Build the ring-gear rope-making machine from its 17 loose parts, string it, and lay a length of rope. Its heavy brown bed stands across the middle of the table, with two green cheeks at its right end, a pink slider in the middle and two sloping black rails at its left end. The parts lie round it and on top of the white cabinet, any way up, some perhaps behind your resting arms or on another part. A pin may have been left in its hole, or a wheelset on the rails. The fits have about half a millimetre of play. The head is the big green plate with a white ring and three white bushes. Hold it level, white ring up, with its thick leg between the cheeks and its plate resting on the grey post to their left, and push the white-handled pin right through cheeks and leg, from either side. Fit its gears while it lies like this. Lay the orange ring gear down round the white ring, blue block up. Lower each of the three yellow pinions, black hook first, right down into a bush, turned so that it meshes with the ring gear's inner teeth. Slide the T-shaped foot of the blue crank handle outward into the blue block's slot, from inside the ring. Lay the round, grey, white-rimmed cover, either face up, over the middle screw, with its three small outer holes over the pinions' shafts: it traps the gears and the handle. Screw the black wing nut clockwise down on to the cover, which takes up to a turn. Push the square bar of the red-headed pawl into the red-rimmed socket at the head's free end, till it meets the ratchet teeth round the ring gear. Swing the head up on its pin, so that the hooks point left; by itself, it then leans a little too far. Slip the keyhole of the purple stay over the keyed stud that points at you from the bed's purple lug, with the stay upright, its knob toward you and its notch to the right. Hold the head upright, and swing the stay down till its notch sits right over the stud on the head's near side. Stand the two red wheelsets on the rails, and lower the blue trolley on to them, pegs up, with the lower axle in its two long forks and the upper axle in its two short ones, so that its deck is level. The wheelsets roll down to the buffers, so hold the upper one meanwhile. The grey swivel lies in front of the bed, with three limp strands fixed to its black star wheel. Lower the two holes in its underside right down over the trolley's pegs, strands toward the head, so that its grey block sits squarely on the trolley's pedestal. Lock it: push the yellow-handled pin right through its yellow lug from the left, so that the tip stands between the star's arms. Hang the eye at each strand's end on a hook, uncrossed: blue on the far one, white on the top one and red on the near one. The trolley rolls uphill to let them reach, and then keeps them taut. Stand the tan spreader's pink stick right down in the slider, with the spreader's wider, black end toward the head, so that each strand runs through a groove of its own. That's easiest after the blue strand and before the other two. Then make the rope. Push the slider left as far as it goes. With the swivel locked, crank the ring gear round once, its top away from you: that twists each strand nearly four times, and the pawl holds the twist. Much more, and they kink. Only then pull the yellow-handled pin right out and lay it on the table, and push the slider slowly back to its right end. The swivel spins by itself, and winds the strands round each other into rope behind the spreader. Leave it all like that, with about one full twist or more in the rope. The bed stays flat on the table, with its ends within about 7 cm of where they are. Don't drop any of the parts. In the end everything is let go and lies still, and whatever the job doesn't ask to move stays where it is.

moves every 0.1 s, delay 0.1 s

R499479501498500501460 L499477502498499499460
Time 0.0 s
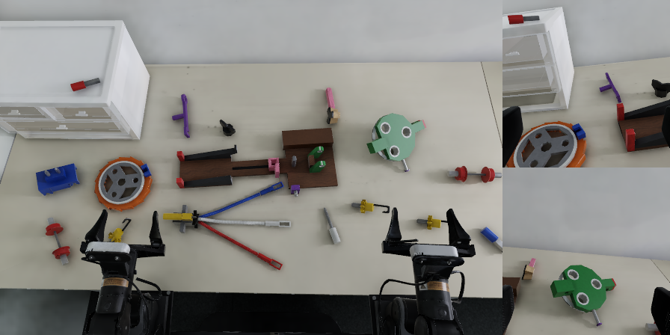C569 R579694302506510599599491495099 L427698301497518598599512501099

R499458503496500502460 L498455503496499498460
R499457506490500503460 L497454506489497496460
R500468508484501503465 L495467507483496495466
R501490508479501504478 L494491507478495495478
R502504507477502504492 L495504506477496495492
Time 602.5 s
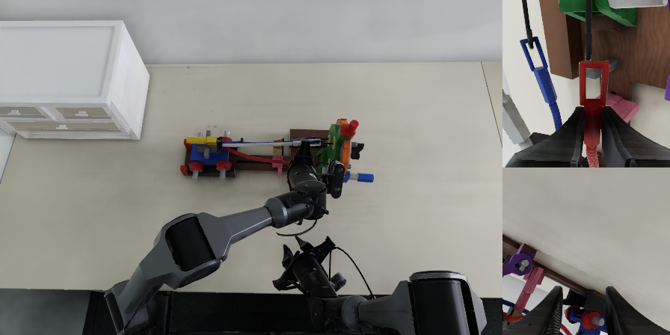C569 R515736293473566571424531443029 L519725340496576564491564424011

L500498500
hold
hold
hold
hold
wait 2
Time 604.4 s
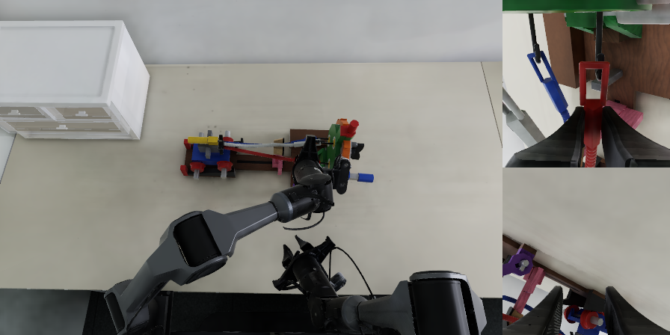C569 R515736293473566571424531443029 L522724342496578562490562422011

L508504497
L508504497
L508504497
L508503498
L507502499
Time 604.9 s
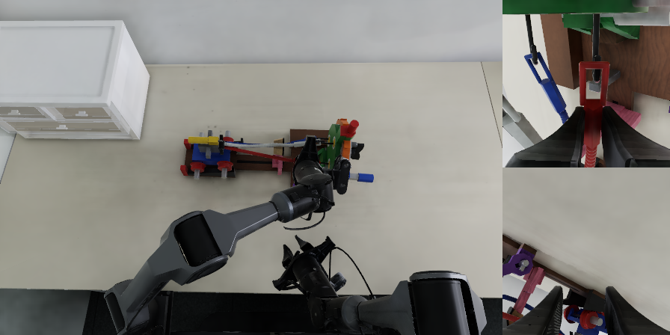C569 R515736293473566571424531443029 L522725342496579562490561421011

L506501499
L505500499
L503500499
L502500499
hold
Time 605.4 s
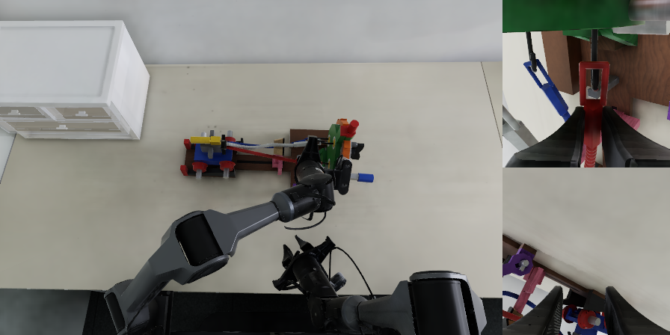C569 R515736293473566571424531443029 L523725342498579561490561421011

hold
hold
hold
hold
hold
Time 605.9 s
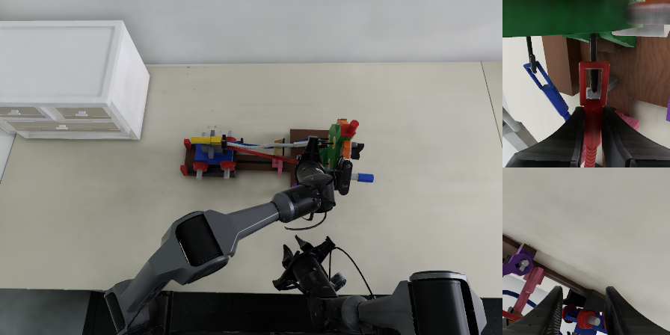C569 R515736293473566571424531443029 L524725341498579561490561421011

hold
hold
L501503502498499500490
L502505503497499499490
L501504503
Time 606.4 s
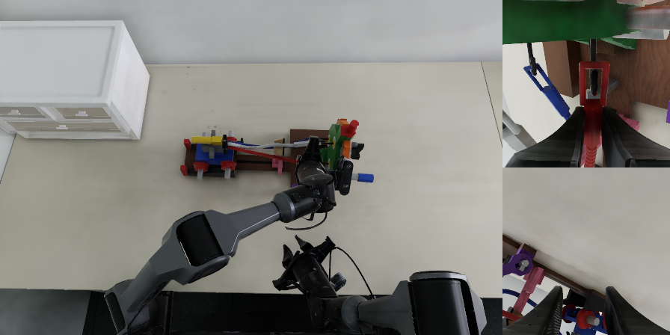C569 R515736293473566571424531443029 L525726342498579561490561421011

L498505504
L498504506
L497505507
L497506508
L498504506
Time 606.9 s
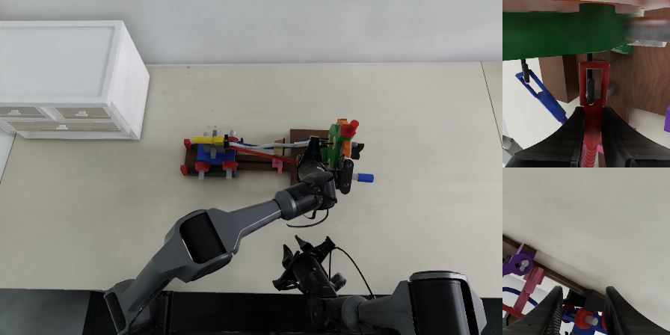C569 R515736293473566571424531443029 L525728342498581559491559420011

L497502505
L497501504
L498500504
L498500504
L497500503
L498500502
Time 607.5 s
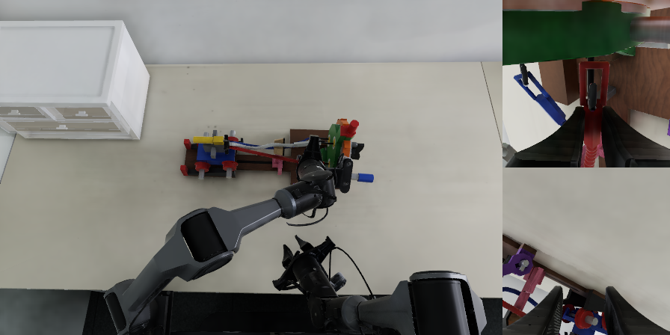C569 R515736293473566571424531443029 L525729343499581559491559420011

L497500502
L497500501
L498501501
L498501501
L498500500
L498500500
L498500500
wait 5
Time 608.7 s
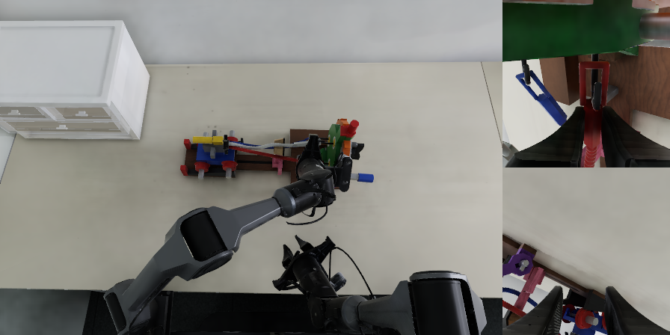C569 R515736293473566571424531443029 L525729344499581559491559420011

hold
hold
L497500500500499502490
L495501500
L493501500
L493501501
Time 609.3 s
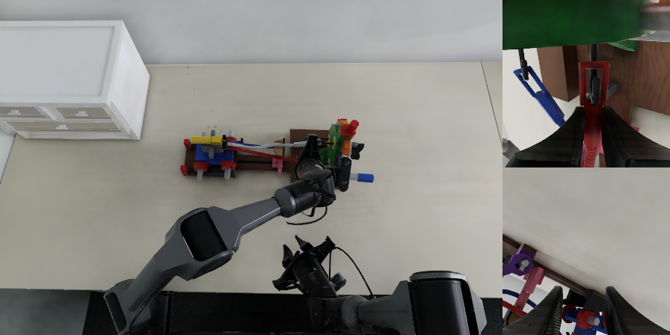C569 R515736293473566571424531443029 L524729343497581559491558419011

L492499502
L492497504
L494498504
L497498504
L499498503
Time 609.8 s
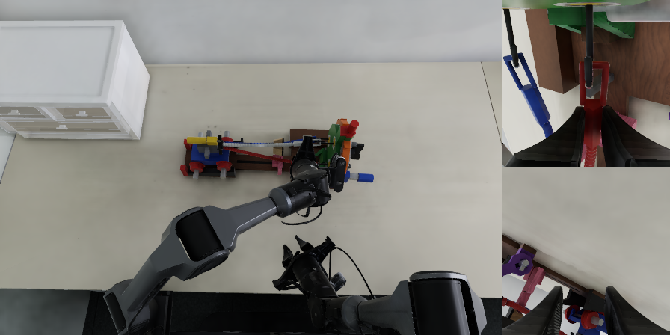C569 R515736293473566571424531443029 L521730343496581558491558419011

L499497503
L499498503
L499497503
L499498503
L499498503
L499499502
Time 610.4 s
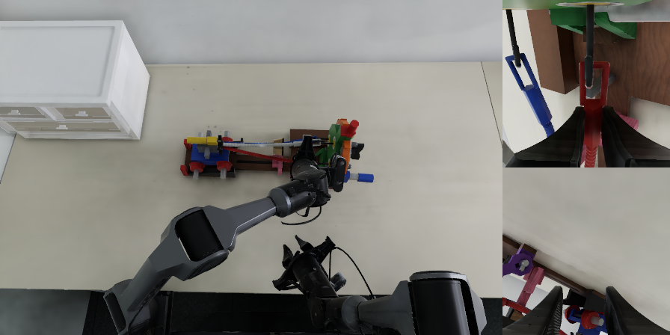C569 R515736293473566571424531443029 L521729344497581559491558419011

hold
hold
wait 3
L500500500500500500515
L500500500500500500515
L500500500500500500511
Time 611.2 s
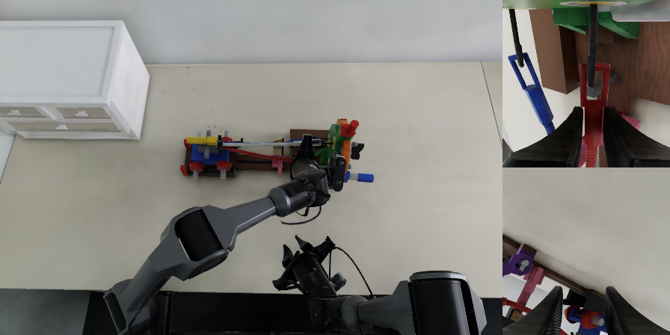C569 R515736293473566571424531443029 L521729344497581559491559420019

hold
hold
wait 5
R511503506498507500500 L499488491
R522506512496514501500 L500476482
R522506512496514501500 L500476481500500501500
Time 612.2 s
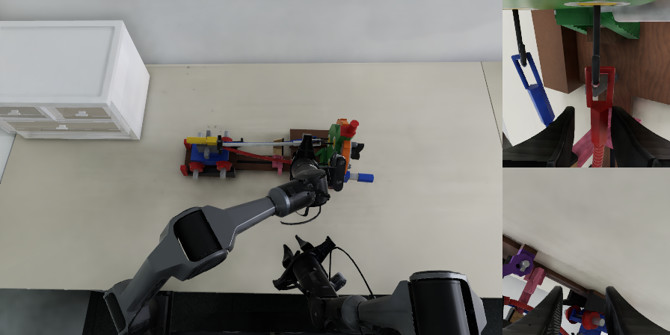C569 R516736293475566571423531444029 L521727343498580560491559420025

R528507513495518501500 L499473478501505505500
R532508513494521502500 L495472477501509509500
R537510513493524502500 L493476482502515513500
R540511511492525503500 L492480489504518515500
R539511508493525503500 L492489495504520516500
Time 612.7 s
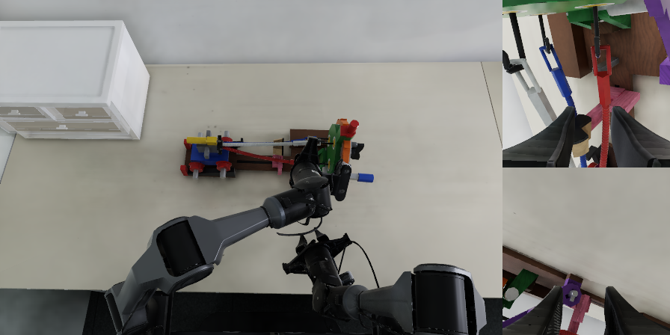C569 R528738299493570571411527464029 L520715336499578562479560423025

R538510506493526504500 L493494498504520517500
R536508504494526504500 L495498499503521517500
R534508503494526505500 L498499499503521516500
R531506502495526506500 L500501499503522515500
R529505501496526506500 L500503499502522515500
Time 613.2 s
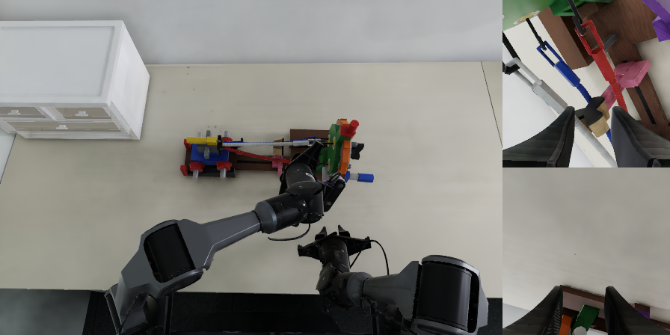C569 R543741302513574565403522495029 L517713336499575566447555436025

R527504499497526507500 L500505499502522515500
R525504499497526507500 L499506500502522515500
R523502499498526508500 L499507500502521515500
R521502499499526508500 L499507500501521516500
R518501498499526508500 L498507501501521516500
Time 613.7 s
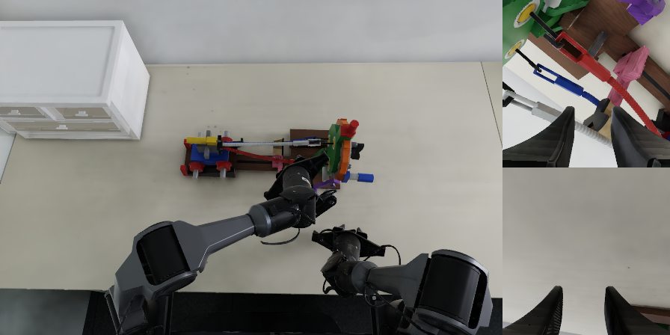C569 R554742302529578556405515528029 L517715335504574567421543457025

R516500498500526509500 L498507501502521516500
R515499498501526509500 L497510501502521516500
R514499498501526508500 L496512501502521516500
R513498498501526508500 L492520503501520517500
R512498497501525507500 L490524504501518517500
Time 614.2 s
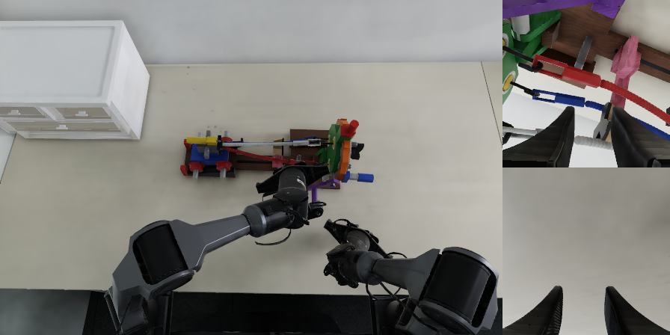C569 R561743301538581544419507558029 L515718336507575566405525482025

R508498498501519506500 L492521504500513513500
R505499499501515504500 L492521503500509511500
R503499500501512504500 L493521503499507509500
R502498500501510504500 L492522502499506509500
R502498500501509503500 L493520502499505508500
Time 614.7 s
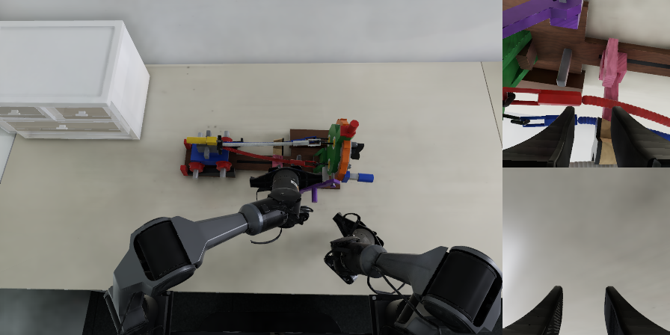C569 R565742300542583536432503573029 L512725337506575566401511496025

R501498500501508503500 L494517501499504507500
R500499501501507502500 L495515501499504506500
R500499501501507502500 L495515501499503506500
R500499501501507502500 L494515501499503506500
R501499501501507502500 L494515501499503506500
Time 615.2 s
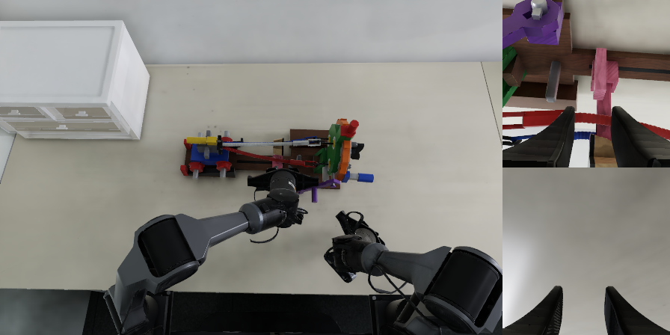C569 R565742299543584533437501578029 L510729338505576565400505501025

R500499501501506502500 L495512501499503505500
R500499501501504502500 L497510500499502504500
R499499501501503502500 L498508500499502503500
R499499501501503502500 L498507499499501503500
R499500501501503501500 L498507499
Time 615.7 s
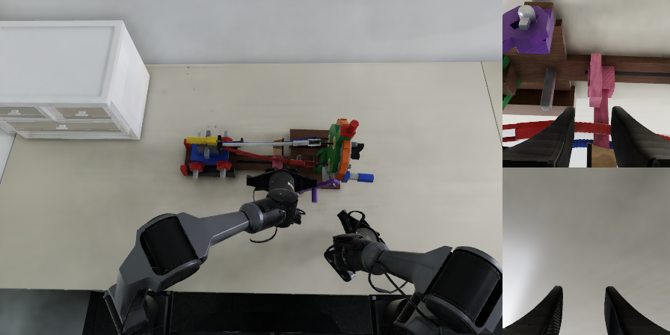C569 R566742299544584532440501580029 L509731338504576565400503503025

L498507499
L498506500
L499503500
hold
hold
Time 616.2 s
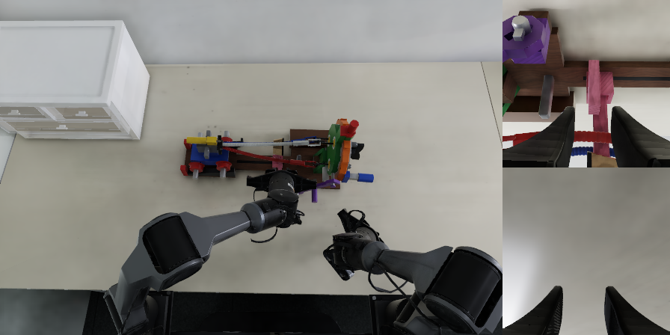C569 R565742299543584532442499581029 L509732338503577564400501504025

hold
hold
L499506506
L499511510
L499512513
L502507510
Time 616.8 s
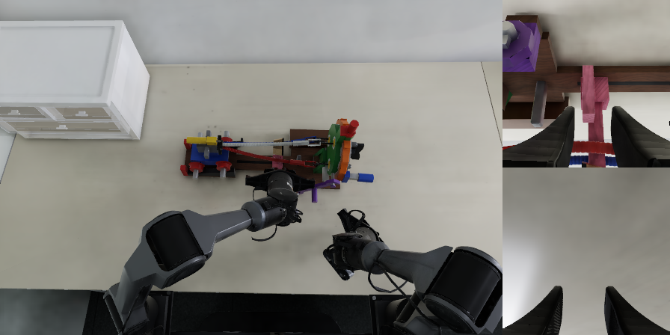C569 R565742299543584532442499581029 L507735339501577564400498503025

L505504509
L506504508501501497500
L506504508501501497500
L505505508
L505502506
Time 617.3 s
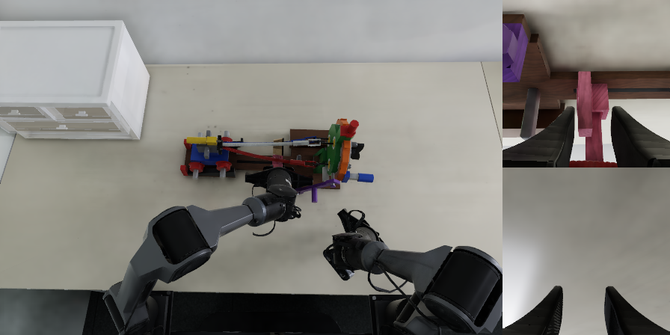C569 R566742299543584532442499581029 L507738342501577564400499503025

L505502506
L505503507
L505502506
L505501504
L505498503
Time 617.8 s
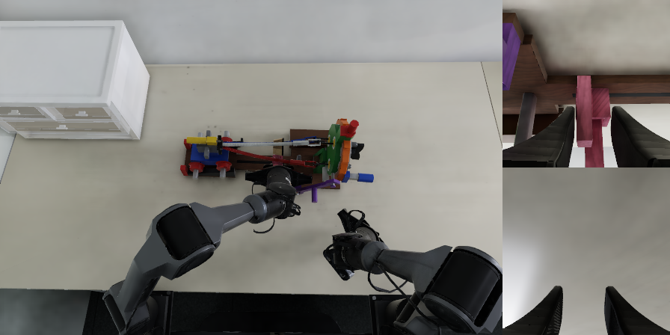C569 R566742299543584532442499581029 L507741344501577564400499503025

L505497502
L505497502
L505498501
L504498501
L503499501
hold
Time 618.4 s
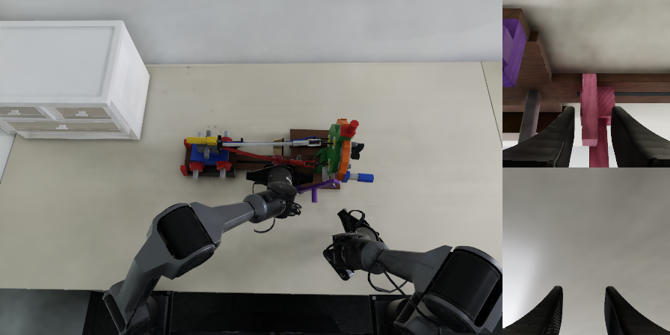C569 R566742299543584532442499581029 L508740345503577564400500504025

hold
hold
L500500500500500501495
L500500500500500501495
L499500499500500501494
